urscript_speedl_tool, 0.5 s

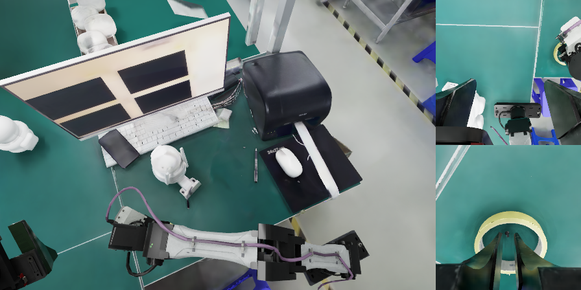R -174 785 26, -33 93 17, 44 -1 90, 14. L -360 503 -33, -18 89 42, 92 0 39, 87. Camera 806, 1 92 39, 100 -1 0

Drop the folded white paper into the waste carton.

speedl(in_tool([0.064, 0.173, -0.169, -0.10, 0.10, 0.53]), a=5) # right
rq_move(191) # right
speedl(in_tool([0.000, 0.000, 0.000, 0.00, 0.00, 0.00]), a=5) # left
rq_move(0) # left
